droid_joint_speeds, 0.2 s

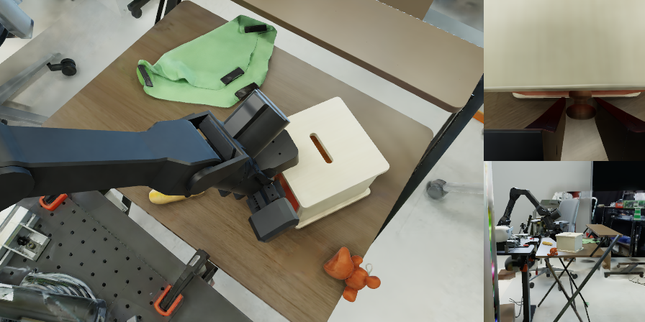R joints -13 117 69 -12 6 11, 450 -123 53, 46 -21 -86, -43 -90 -1, 20. Camera 243 -241 610, 34 29 -90, 65 -76 0

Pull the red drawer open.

[0.07, -0.41, -0.65, 0.24, 0.03, 0.06, 0.84]
